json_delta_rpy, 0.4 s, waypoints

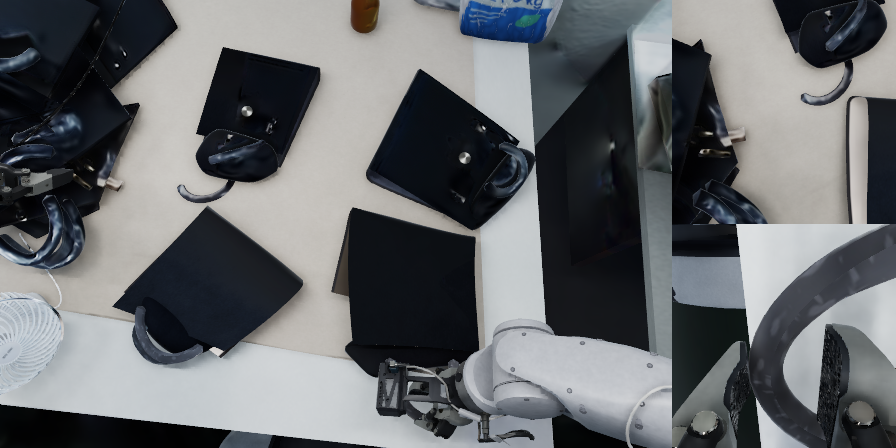R 197 -135 94, -32 35 -88, 94 -1 -34, 33. L 460 434 343, 75 -33 -57, -41 -91 -1, 121. Camera 240 8 909, 29 4 -96, 14 -99 0

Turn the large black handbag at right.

{"right": {"position": {"x": 0.7, "y": -1.0, "z": 10.7}, "rotation": {"roll": 0.1, "pitch": -0.1, "yaw": -0.1}, "grip": 0.00}}
